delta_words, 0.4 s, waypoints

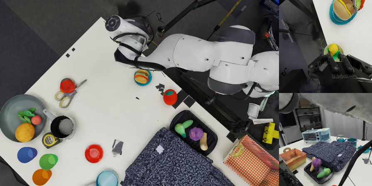R -31 1173 404, 21 98 4, -86 20 -46, 31. Camera 1215, 0 99 14, 100 0 0

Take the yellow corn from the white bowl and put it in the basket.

R right 5 up 1 near 2 tipaway 0 close 31
